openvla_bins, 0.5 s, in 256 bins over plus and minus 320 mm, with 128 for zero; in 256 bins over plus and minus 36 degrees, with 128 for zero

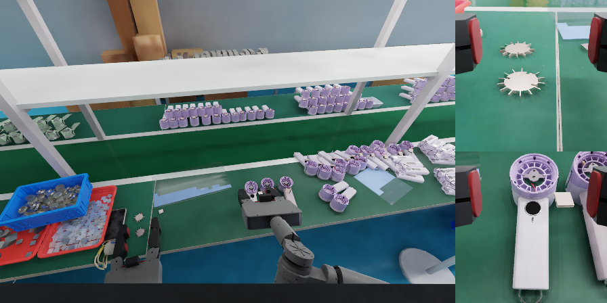R 124 187 882, -7 -9 99, 100 -5 7, 106. L -371 319 836, -25 -54 80, 97 -13 21, 106. Base. Camera 847, 0 -74 -68

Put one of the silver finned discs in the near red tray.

129 126 126 128 129 128 255 128 129 129 131 128 130 255 128 128 128
